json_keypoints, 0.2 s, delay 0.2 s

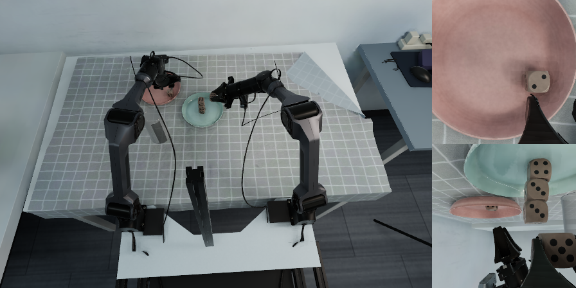R 443 -10 114, 13 85 -50, -99 15 0, 25. L 530 195 87, 35 -2 -94, 3 -100 3, 34. Camera -196 -7 937, 46 0 -89, -4 -100 -2
{"right": {"points": [427.4, -112.0, 174.2, 465.8, -13.1, 113.6, 420.9, -6.1, 113.6]}, "left": {"points": [488.9, 197.5, 200.0, 531.2, 168.0, 88.3, 529.7, 222.1, 86.6]}}

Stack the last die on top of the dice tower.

{"right": {"points": [435.7, -87.5, 174.5, 461.9, 14.2, 115.6, 442.1, 17.3, 115.6]}, "left": {"points": [494.4, 197.4, 176.1, 537.4, 167.9, 64.7, 535.9, 222.1, 63.0]}}
